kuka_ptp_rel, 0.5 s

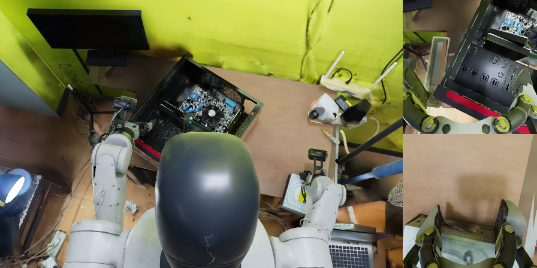R joints -98 -79 116 -98 -75 -17 57, 332 -439 26, 49 -6 -87, -10 -99 0, 77. L joints 89 -83 -93 -126 78 -7 -64, 457 251 268, 80 -11 -59, -15 -99 -2, 121. Camera 6 -10 1352, 34 2 -94, 4 -100 -1

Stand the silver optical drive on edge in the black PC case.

R: PTP_REL {A1 -12.71, A2 -0.69, A3 1.40, A4 -16.40, A5 -3.03, A6 -4.47, A7 -3.56}
R: GRIP(77.3)
